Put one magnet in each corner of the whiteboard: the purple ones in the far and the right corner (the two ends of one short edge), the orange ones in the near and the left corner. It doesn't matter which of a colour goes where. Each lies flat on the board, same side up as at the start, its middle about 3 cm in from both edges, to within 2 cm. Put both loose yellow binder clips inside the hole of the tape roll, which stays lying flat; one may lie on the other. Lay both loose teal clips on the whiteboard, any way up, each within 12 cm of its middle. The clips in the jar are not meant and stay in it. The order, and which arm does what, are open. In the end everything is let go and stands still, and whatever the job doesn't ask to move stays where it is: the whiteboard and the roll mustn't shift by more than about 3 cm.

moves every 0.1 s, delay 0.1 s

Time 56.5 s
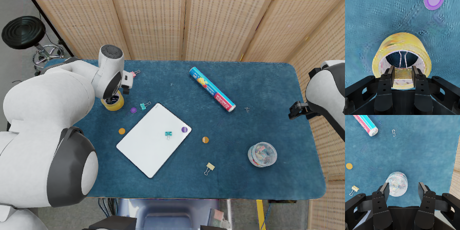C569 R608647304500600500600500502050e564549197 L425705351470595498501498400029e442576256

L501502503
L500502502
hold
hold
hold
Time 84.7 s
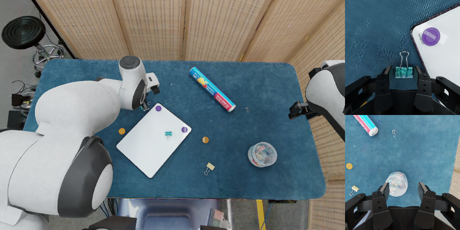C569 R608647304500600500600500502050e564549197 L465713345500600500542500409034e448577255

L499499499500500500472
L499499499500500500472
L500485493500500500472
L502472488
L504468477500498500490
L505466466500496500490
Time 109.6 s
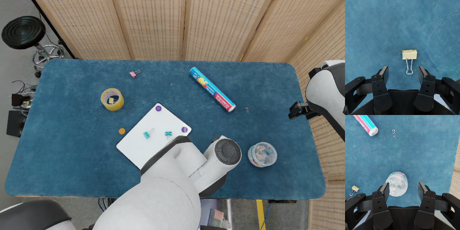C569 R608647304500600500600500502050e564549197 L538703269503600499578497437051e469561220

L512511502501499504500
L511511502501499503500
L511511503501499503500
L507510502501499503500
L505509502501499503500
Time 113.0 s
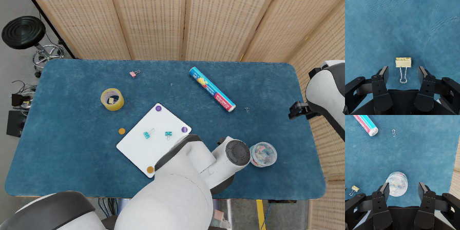C569 R608647304500600500600500502050e564549197 L543707269500600500579500438051e474564222

L503522503
L505523504
L506520504
L506517505
L507514505
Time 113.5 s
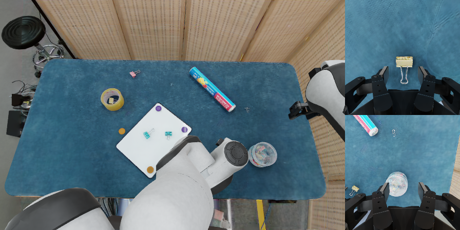C569 R608647304500600500600500502050e564549197 L542710268499600499579500438051e475565223

L507512505
L507512505
L507512505
L506511505
L505509504
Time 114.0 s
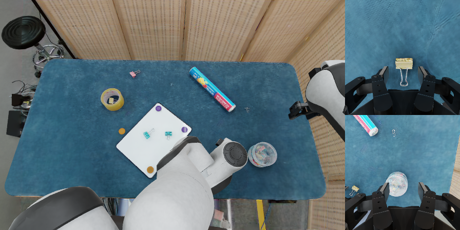C569 R608647304500600500600500502050e564549197 L542712269500600500579500438051e476566223

L505505503
L503501502
L502498501
L500497500
L499497499
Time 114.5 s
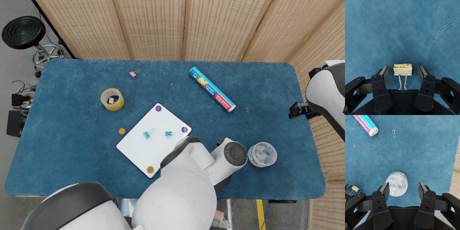C569 R608647304500600500600500502050e564549197 L544714270500600500579500438051e478568225

L498497499
L498498499
L498498498
L498498498
L498498498
L498498498
L498498498
L498498498
L498498498
L498498498
L498498498
L498498498
L498497498500500501460
L498497498500500501460
L498498499500500500460
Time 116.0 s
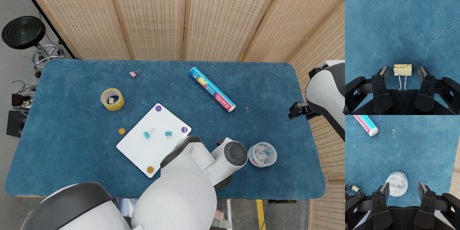C569 R608647304500600500600500502050e564549197 L544714270500600500579500438043e478568224

L499498499500500500464
L499499500500500500471
L500500500500500500471
L495487504500500500471
L491474507
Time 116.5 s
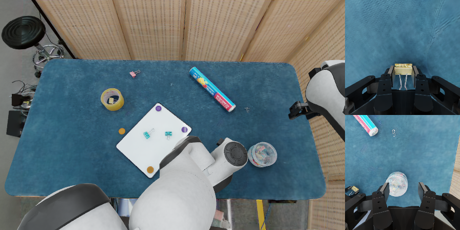C569 R608647304500600500600500502050e564549197 L543713270500600500579500438029e477567224

L482471513500502499490
L476472517501504499490
L469480520501505498490
L466487521501505498490
L465492521501506498490
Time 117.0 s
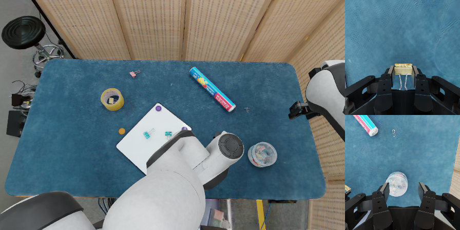C569 R608647304500600500600500502050e564549197 L537704275500600501576501435029e471562222

L468494522502506498490
L470494522503506497490
L472493523503506496490
L472493523503507496490
L471492524503507496490
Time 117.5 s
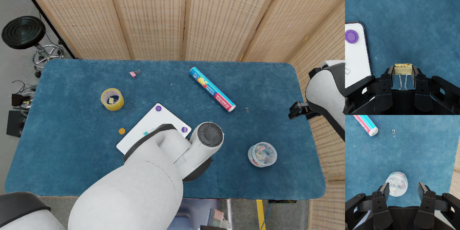C569 R608647304500600500600500502050e564549197 L524702283501600502571501429029e464559223

L471492524503506496490
L471491524503506496490
L472492524503506496490
L472492524503506496490
L472493524503506496490
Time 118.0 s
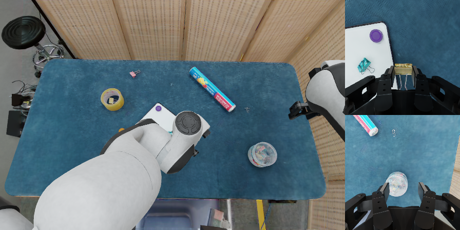C569 R608647304500600500600500502050e564549197 L512699291504600504564500424029e458557224

L472494524503506496490
L472495524503506496490
L472496524503506496490
L473497524503507496490
L473497524503507496490
